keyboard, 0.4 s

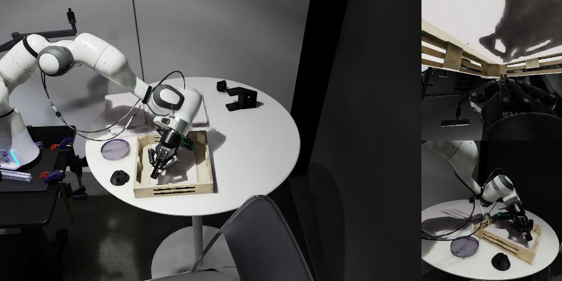R -201 942 919, -40 55 -73, 88 -1 -48, 7. Camera 1006, 0 65 76, 100 0 0

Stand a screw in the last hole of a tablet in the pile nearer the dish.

> a30 r13 w26 i9 q10 l4 x1
